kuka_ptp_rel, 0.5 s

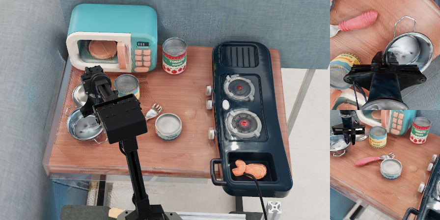R joints 27 18 15 0 55 -13, 301 152 45, 1 1 -100, -64 77 0, 8. Camera -374 -77 1102, 55 6 -83, 11 -99 0

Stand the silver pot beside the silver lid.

PTP_REL {A1 0.21, A2 0.73, A3 0.56, A4 0.07, A5 -2.22, A6 -0.17}
GRIP(22.6)
